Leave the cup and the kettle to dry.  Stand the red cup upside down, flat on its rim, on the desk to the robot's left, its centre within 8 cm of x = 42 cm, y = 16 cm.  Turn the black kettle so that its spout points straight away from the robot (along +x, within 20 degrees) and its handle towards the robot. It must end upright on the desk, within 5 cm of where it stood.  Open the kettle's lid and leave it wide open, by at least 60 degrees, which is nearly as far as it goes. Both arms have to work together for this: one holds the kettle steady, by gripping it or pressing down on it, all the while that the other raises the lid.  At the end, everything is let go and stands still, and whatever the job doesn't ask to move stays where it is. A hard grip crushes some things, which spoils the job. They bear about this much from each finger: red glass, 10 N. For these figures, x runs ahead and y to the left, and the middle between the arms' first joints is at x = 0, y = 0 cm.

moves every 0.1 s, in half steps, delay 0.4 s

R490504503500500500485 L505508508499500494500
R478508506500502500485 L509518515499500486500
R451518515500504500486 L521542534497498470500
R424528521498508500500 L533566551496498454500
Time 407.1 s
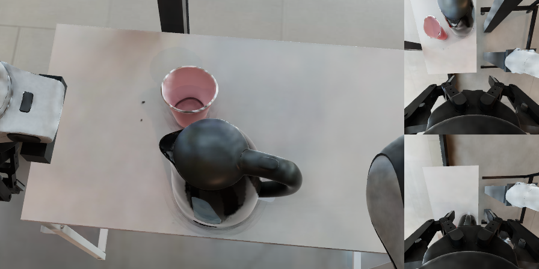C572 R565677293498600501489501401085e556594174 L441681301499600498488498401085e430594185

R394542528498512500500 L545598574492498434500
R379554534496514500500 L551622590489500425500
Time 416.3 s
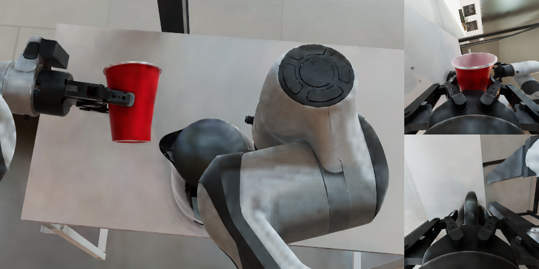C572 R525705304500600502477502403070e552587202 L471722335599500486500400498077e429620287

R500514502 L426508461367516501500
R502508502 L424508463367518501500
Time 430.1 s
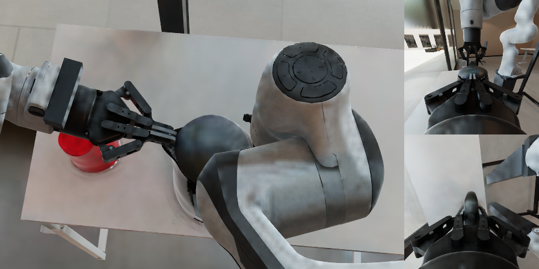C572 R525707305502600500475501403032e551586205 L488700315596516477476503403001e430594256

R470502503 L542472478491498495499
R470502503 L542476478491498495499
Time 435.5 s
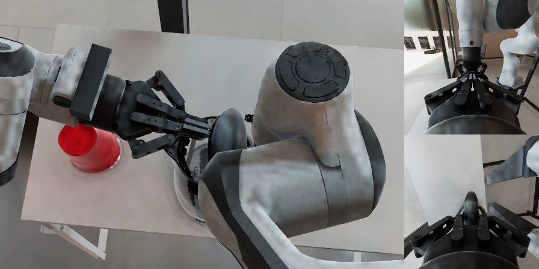C572 R525707305501600500477501403032e552586205 L498685312596514477476503403001e433589244

R491494485500518502490 L422486507494504501499
R488494483500522502490 L430490507494504501499
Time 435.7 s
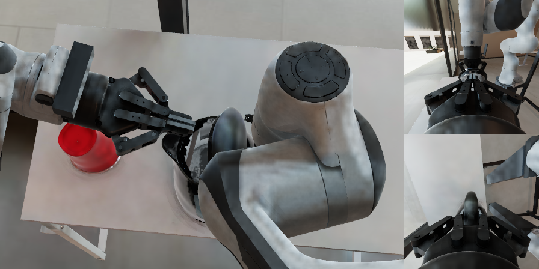C572 R525707305501600500477501403032e552586205 L491684314597514478478503403001e432589244

R488494475500534502490 L423492511492504501499
R485494467500544502490 L417496516492504501499
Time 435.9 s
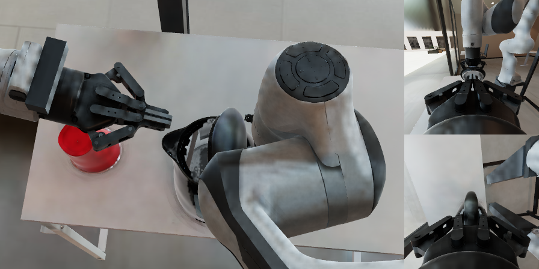C572 R525707305501600500477501403032e552586205 L484683315597514480479503402001e430589244

R489494469500540500490 L433500512492506499499
R490494463500544500490 L445504511490506499499
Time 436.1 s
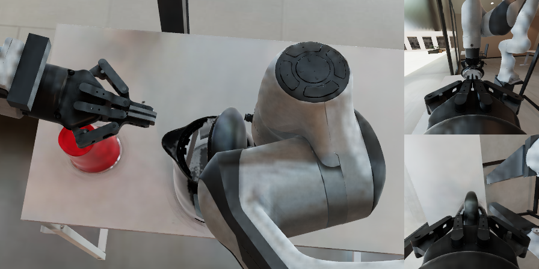C572 R525707305501600500474501403032e552586205 L479682316597515480479504402001e429589244

R492494457500550500490 L457506508490506499499
R491494453500558500490 L472508505490506499499
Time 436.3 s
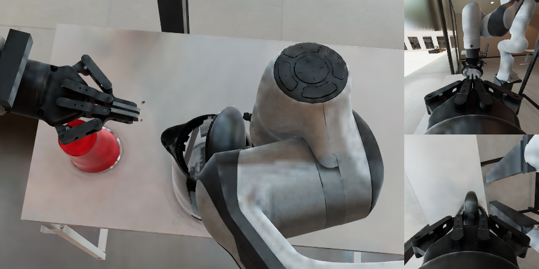C572 R524707305500600500467500406031e552586205 L473681317597516480479504402001e428590244

R491494451500560498490 L482506500492506499499
R491494451500562498490 L490506497492506499499
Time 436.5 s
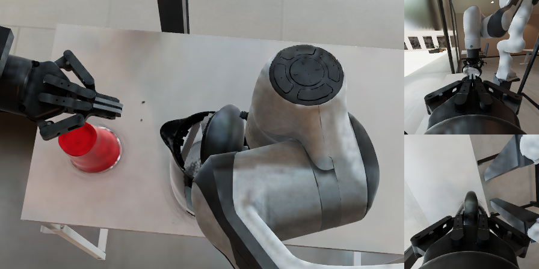C572 R522707304500600500459500409031e551586204 L469680318597516480479504402001e427590245

R491492451500562498490 L491506495492504499499
R491492453500562498490 L493504495492504499499
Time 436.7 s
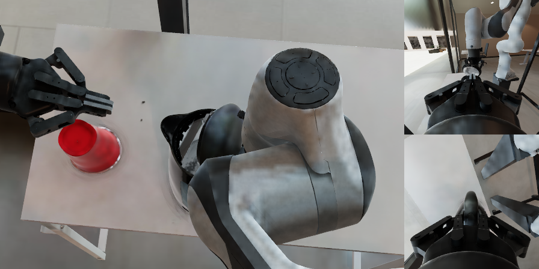C572 R521707302499600500448500414032e551587203 L466680319597516480479504402001e426590246

R492492455500562498490 L493504495492504499499
R490492459500562496490 L493504495492504499499
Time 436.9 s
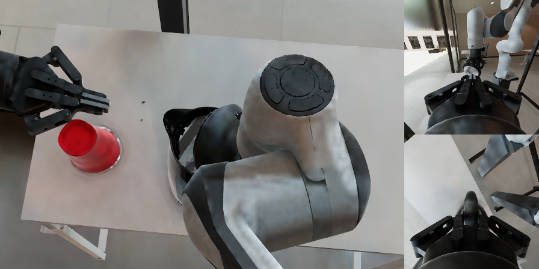C572 R519707301499600500437499422032e550587201 L466680319597516480479504402001e426591247

R490492461500562496490 L493504495492504499499
R489492465500562496490 L493504495492504499499
